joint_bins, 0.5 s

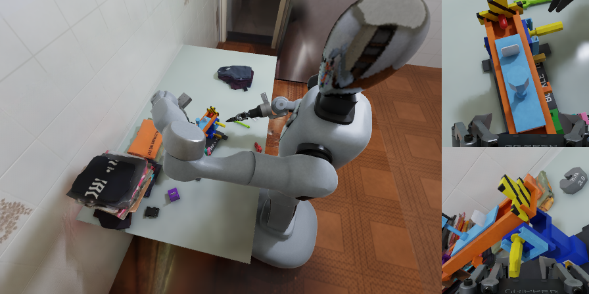R joints 70 -59 -141 128 77 -21 1, 388 -196 172, 84 42 -33, 4 -66 -75, 34. L joints -43 -68 98 -78 -59 11 55, 512 -28 236, -8 -43 -90, -93 35 -9, 78. Camera 134 540 1041, 21 -53 -82, -93 -38 0

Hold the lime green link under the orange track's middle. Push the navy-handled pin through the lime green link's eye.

125 171 137 121 93 128 106 100 126 112 131 141 171 79 141 85
